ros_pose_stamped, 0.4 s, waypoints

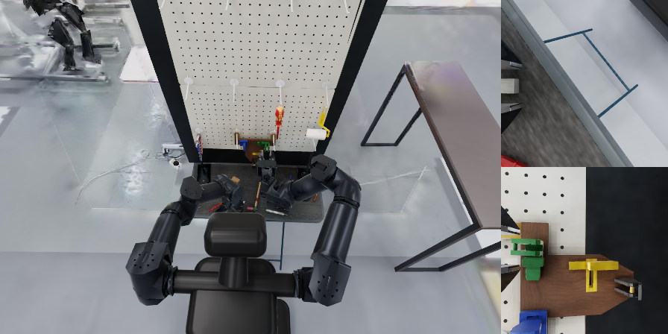R 593 -101 366, 97 -1 -25, 1 100 -1, 31. L 479 37 21, 14 -10 -99, 62 78 0, 35. Camera -149 -43 1369, 55 1 -83, 3 -100 1
right_pose: {position: {x: 0.5934, y: -0.1009, z: 0.3660}, orientation: {x: 0.002, y: 0.791, z: -0.006, w: 0.612}}
right_gripper: {position: 0.0311}
left_pose: {position: {x: 0.4785, y: 0.0375, z: 0.0215}, orientation: {x: 0.330, y: 0.940, z: -0.027, w: 0.081}}
left_gripper: {position: 0.0351}

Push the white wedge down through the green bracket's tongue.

right_pose: {position: {x: 0.5932, y: -0.1008, z: 0.3659}, orientation: {x: 0.003, y: 0.790, z: -0.003, w: 0.613}}
right_gripper: {position: 0.0299}
left_pose: {position: {x: 0.4795, y: 0.0358, z: 0.0156}, orientation: {x: 0.329, y: 0.940, z: -0.030, w: 0.087}}
left_gripper: {position: 0.0356}
